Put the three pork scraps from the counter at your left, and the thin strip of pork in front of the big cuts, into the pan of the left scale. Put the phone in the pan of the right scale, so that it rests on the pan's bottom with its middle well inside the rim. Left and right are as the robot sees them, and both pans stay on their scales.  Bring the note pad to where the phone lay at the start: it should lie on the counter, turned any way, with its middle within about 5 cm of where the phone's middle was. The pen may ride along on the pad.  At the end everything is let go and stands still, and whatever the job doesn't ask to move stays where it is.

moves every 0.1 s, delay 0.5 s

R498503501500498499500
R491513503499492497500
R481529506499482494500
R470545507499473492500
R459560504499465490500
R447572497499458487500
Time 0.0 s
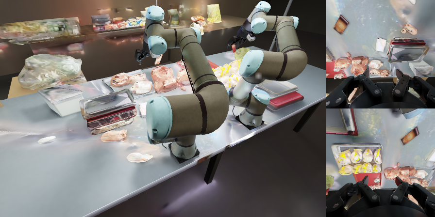C538 R628600559477589539411497455088 L475595482478587544410500456088

R438583487499451486500
R433590474499447485500
R432595459500444485500
R435596444501443485500
R443594431501442486500
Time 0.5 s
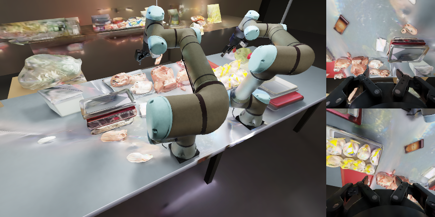C538 R613621561475593527438506421088 L475595482478587544410500456088

R454588423500443487500
R466581419500445488500
R479571421501450490500
R491560427501456491500
R499547438501464493500
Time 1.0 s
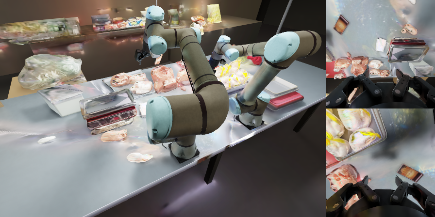C538 R583663542483598507524511403088 L475595482478587544410500456088

R502534453501473494500
R503520472500483497500
R501509488500492498500
R501502498
hold
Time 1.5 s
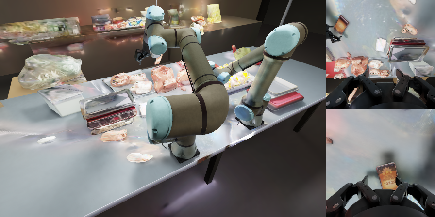C538 R574695507497600500585502448088 L475595482478587544410500456088

hold
hold
hold
R499501501
R500502500
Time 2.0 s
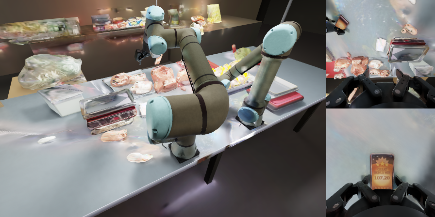C538 R575700500500600500592500461088 L475595482478587544410500456088

R500503500
R501503500
R501503500
R501503499
R500504499
R500504499
R501504499
R501503499
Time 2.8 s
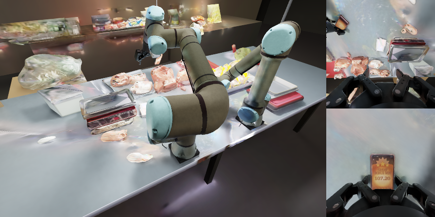C538 R574701501500600500592500461088 L475595482478587544410500456088

R501504499
R500504499
R501504499
R501503499
R501503499
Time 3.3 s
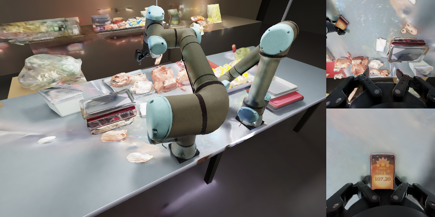C538 R574702500500600500592500461088 L475595482478587544410500456088

R501504500
R501504500
R501503499
hold
hold
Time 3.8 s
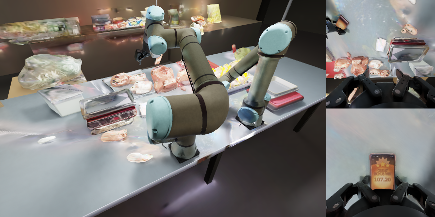C538 R574703500500600500592500461088 L475595482478587544410500456088

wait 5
R500499500
R500498500
R500497500500500500492
R499496501501500501492
R499496501501500501478
R499495501500500500485
R500494500500500500460
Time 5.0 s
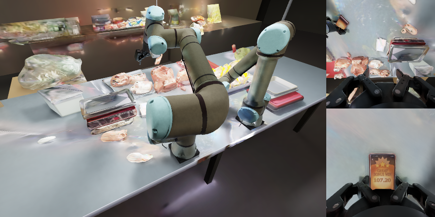C538 R575704500500600500592499461088 L475595482478587544410500456088

R499492501500500500460
R501481504500500500460
R503471507
R507458520501502501490
R511455528501504501490
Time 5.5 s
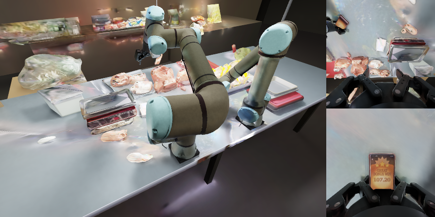C538 R575702500500600500592500461081 L475595482478587544410500456088

R515452535501505501490
R516453535500504500490
R516453536500504500490
R516453537500505500490
R516453536501505500490
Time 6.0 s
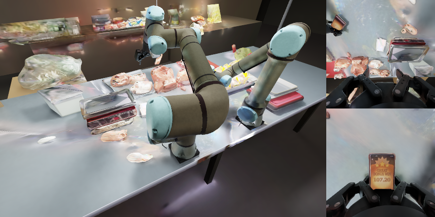C538 R577689505500600500591500459081 L475595482478587544410500456088

R517453536501505500490
R510470523
R504487511
hold
hold
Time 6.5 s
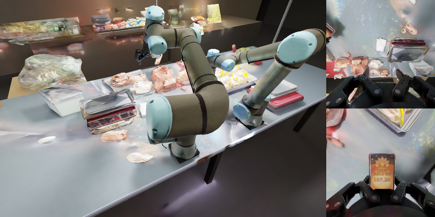C538 R585668521500600500588500452081 L475595482478587544410500456088

hold
R502499503
R507499510500501501490
R515500520500503501490
R525500531500505500490
R535501539500506500490
R546500546500507500490
R556500549500509500490
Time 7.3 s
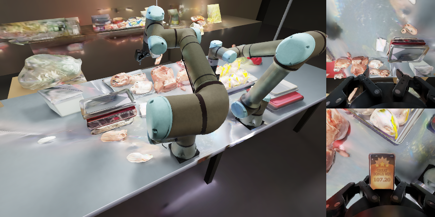C538 R589661528500600500586500450081 L475595482478587544410500456088

R566500550500510500490
R576500549500511500490
R586500545500511500490
R595500538500512500490
R602501529500512500490
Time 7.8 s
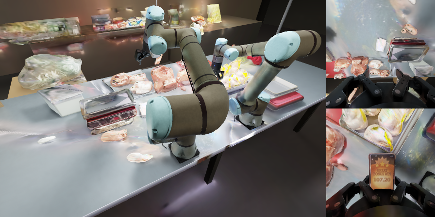C538 R606661545500600500581500441081 L475595482478587544410500456088

R606501519500512500490
R607501508500512500490
R606500497500512500490
R603500487500512500490
R598501479500511500490
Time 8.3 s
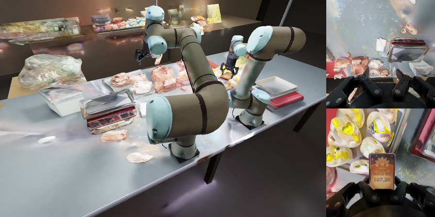C538 R645662564500600500569500427081 L475595482478587544410500456088

R590501472500510500490
R581501468500509500490
R570500466501509500490
R559500467501508500490
R546500470500506500490
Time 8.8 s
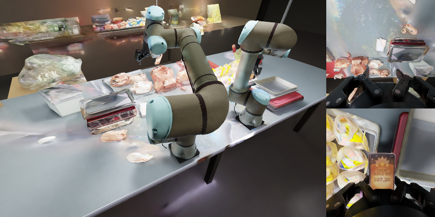C538 R693662561500600499554500416081 L475595482478587544410500456088

R533500477500504500490
R520500485
R509500494
R502500499
hold
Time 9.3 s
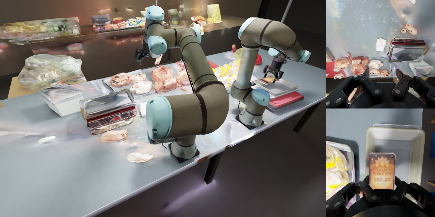C538 R723663546499600500542500409081 L475595482478587544410500456088

hold
hold
R504503500
R508507501
R510510501
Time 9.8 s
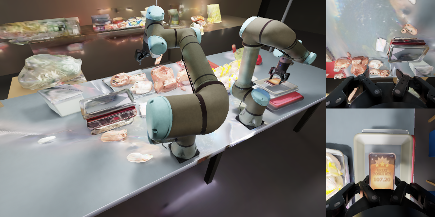C538 R728663543500600500541500409081 L475595482478587544410500456088

R509511501
R507511501
R505513500
R502514500
R501515499
R500512500
R500510500
R500505500499500500514
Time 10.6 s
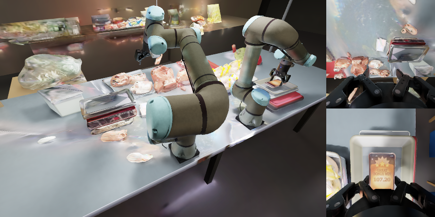C538 R732668543500600500541500409081 L475595482478587544410500456088

R500502499499500500507
R500500499500500500507
R501500500500500500505
R500490500
R500480500
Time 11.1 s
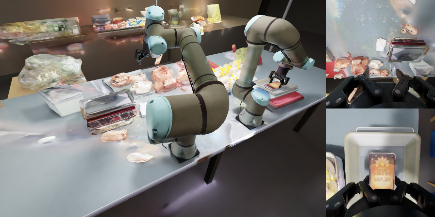C538 R732673543500600500541500409081 L475595482478587544410500456088

R500464500
R501458500
R501452500
R500452500
R500468500
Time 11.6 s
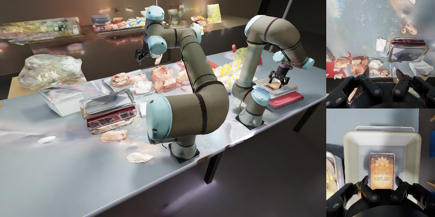C538 R732670543499600499541500409088 L475595482478587544410500456088

R500486500
hold
hold
L499502502500499500500
L497508507499496499500
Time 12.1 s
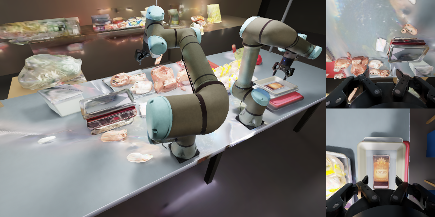C538 R732651543500600499541500409088 L475595482478587544410500456088

L493518514499492497500
L490529521498487495500
L487539525497483494500
L484548528496480494500
L482557529496477494500
L481564528496474494500
L481570525496472494500
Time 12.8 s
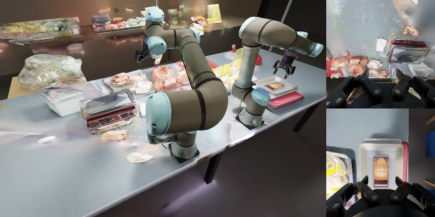C538 R732651543500600499541500409088 L473600487477588541415502448088

L480575520496471495500
L480579515497470496500
L481580509497469497500
L483580503497470498500
L484577497497471499500
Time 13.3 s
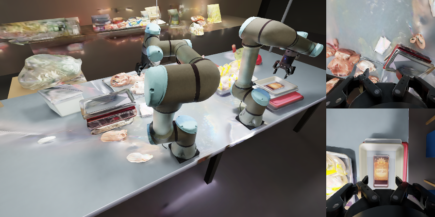C538 R732651543500600499541500409088 L466626499474593526440506420088

L486573492497473500500
L488567489498475501500
L490560486498477502500
L492551485498480502500
L494541486498484502500
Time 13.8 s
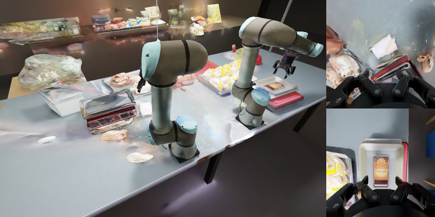C538 R732651543500600499541500409088 L458662503470595508483503401088

L496530489499489501500
L497518493500493501500
L499508496500497500500
L500503499
hold
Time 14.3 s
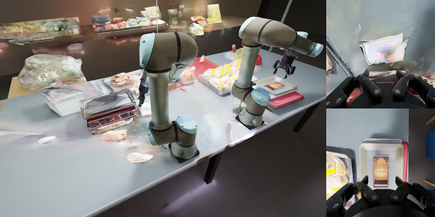C538 R732651543500600499541500409088 L453688498467594494518500402088

hold
hold
hold
L497506499
L495511498
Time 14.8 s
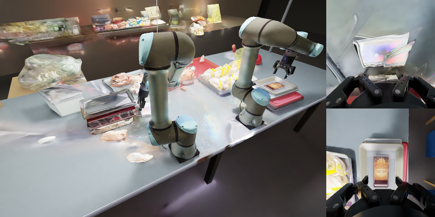C538 R732651543500600499541500409088 L453693496467594492524500403088

L494515497
L497510498
L496511498500499500500
L495512498
L494516497
L496510498
L504505500
L511501503500501501500
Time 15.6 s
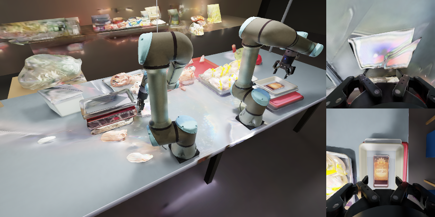C538 R732651543500600499541500409088 L451697496467594492524500403088

L517500505500502501500
L516499505500503500500
L515499506500503500500
L515500505500503500500
L516500505500503500500
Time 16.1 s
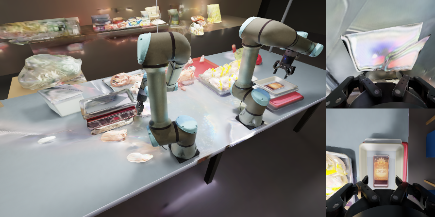C538 R732651543500600499541500409088 L451701495467594492524500403088

L516499505500503500500
L516499505500503500500
L516499504500503500500
L516499504500503500500
L516500504500503500500
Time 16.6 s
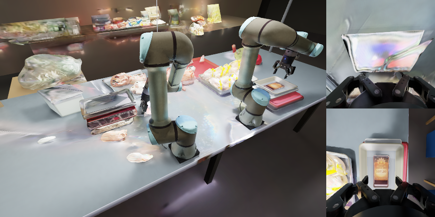C538 R732651543500600499541500409088 L458702498466594493520500402088

L516500504500503500500
L516500504500503500500
L516499505500503500500
L516499504500503500500
L516499503500503500500
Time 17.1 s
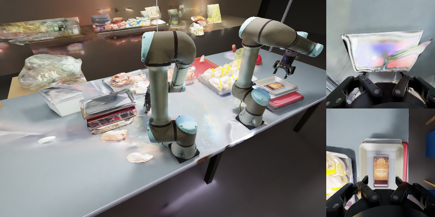C538 R732651543500600499541500409088 L465701500466594495515500401088

L516500503500503500500
L517500503500503500500
L516500503500503500500
L516499502500503500500
L516499502500503500500
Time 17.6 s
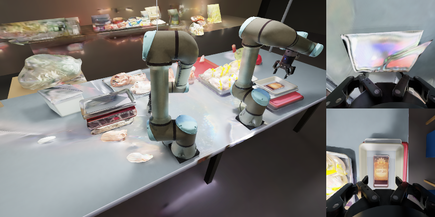C538 R732651543500600499541500409088 L472701502466594496510500401088

L517499502500503499500
L517500502500503499500
L516500502500503499500
L516500502500503499500
L517499502500503499500
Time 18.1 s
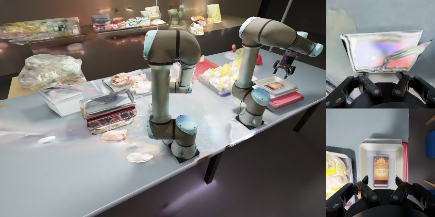C538 R732651543500600499541500409088 L479701503465594498505500400088

L517500501500503499500
L517500501500503499500
L516500501500503499500
L517499502501503499500
L516499501500503499500
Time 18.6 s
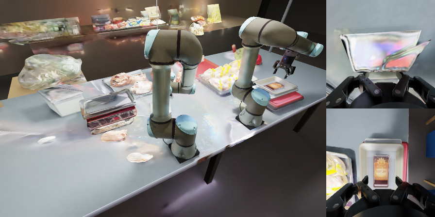C538 R732651543500600499541500409088 L487702504467594499500500400088

L517500501500502498500
L516500500500502498500
L517499501
L516499500500502499500
L517499499
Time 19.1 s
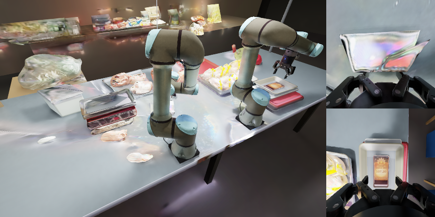C538 R732651543500600499541500409088 L494702505468595501496500400088

L517500499500501499500
L517500498500500499500
L516500499
L516500498500500498500
L517500499
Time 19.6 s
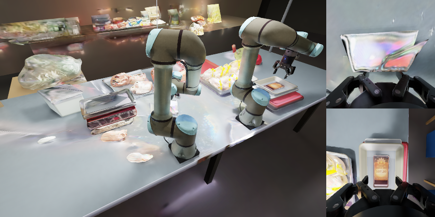C538 R732651543500600499541500409088 L501702505470596502493500400088

L517500498
L517499499500500499500
L516499498
L517499499500500498500
L517500499
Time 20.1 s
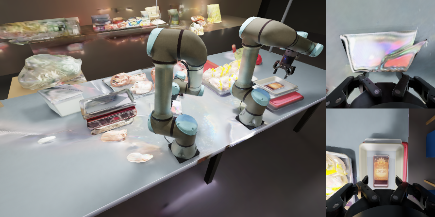C538 R732651543500600499541500409088 L509702504473596502493500400088

L516500499
L516500499500500499500
L517499499
L517499499500500498500
L517499500
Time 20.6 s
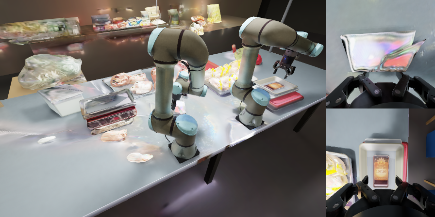C538 R732651543500600499541500409088 L516702504474597502493500400088

L517499500500499498500
L517499500
L517500499500500498500
L517500499
L517499500
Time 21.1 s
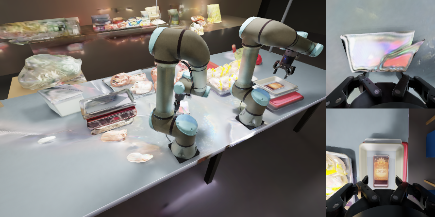C538 R732651543500600499541500409088 L523702503476597502493500400088

L517499499500500499500
L517499499
L517499499500500498500
L517499500
L517499500
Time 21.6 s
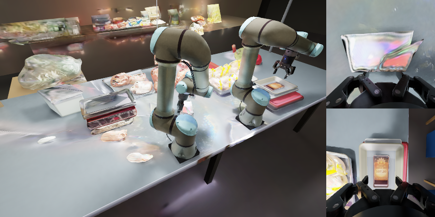C538 R732651543500600499541500409088 L531702502478598501493500400088

L518500500500500499500
L517500499
L517500499500500498500
L517500499
L517500500
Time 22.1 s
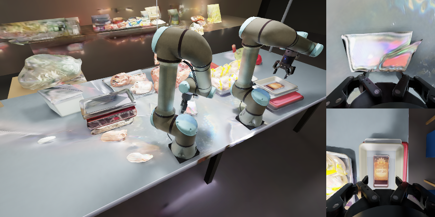C538 R732651543500600499541500409088 L538702502480598501493500400088

L517500500
L516500499
L517500499
L517500499
L517500499
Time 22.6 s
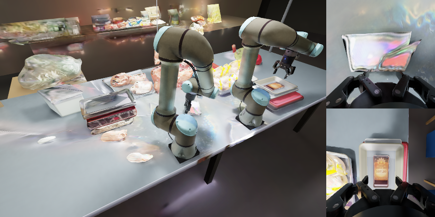C538 R732651543500600499541500409088 L546702502482598501493500400088

L516500499
L517500499
L513500499
L506484501500500499472
L500469504500500499472
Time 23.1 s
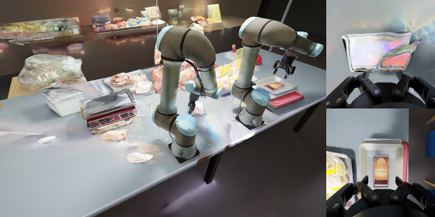C538 R732651543500600499541500409088 L553702501482598501493500400088

L500460511500506499473
L502464516499512500488
L502478512500511500500
L501489506500505500500
hold
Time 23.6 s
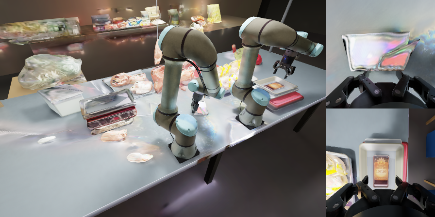C538 R732651543500600499541500409088 L557697501482598501493500400072

hold
hold
hold
L501500503
L502499510501503500500
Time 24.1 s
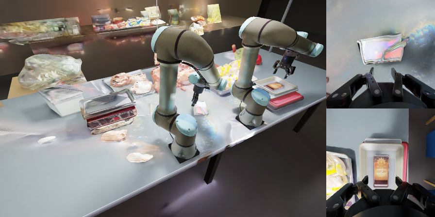C538 R732651543500600499541500409088 L558688505483598502482499402060

L503499522502507500500
L504498534503512500500
L504499544503515500500
L502499552504518501500
L500500559505520502500
L498500564505521503500
L495501567505522504500
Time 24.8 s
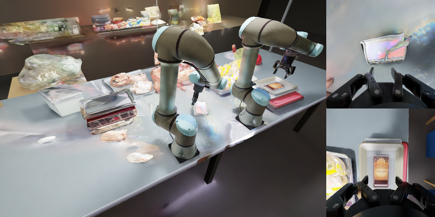C538 R732651543500600499541500409088 L559688512483598506474501403060

L491502568505522505500
L487504567505522507500
L485505564505521508500
L483505560505520508500
L482506554504518508500
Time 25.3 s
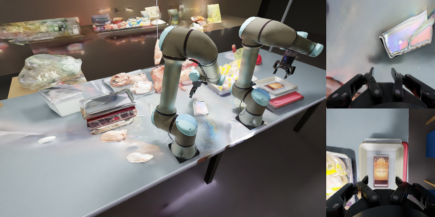C538 R732651543500600499541500409088 L559687538484597518446506416060

L482506547503515507500
L484506538503512507500
L487504528502509505500
L492503517501505503500
L496501508
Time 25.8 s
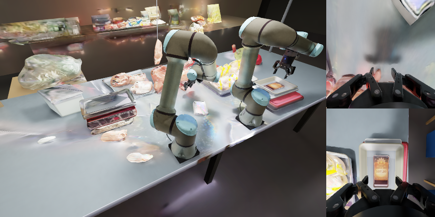C538 R732651543500600499541500409088 L553689567481593531421504439060

L499501502
hold
hold
hold
L499506501500502501500
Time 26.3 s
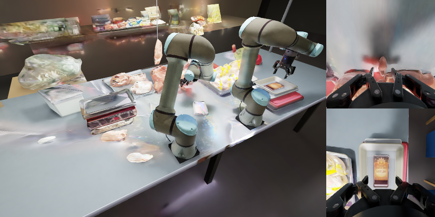C538 R732651543500600499541500409088 L548691579479591536414500450060

L498511503500504501500
L497515504500503501500
L496515504
L496514504
L496513505
L498511504
L499509504
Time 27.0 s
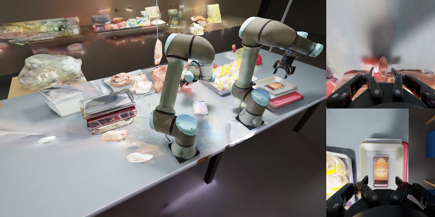C538 R732651543500600499541500409088 L547694580480591537412500453060

L499504502500500500460
L499501501500500500460
L500499500500500500460
L500499500500500500460
L500499500500500500471
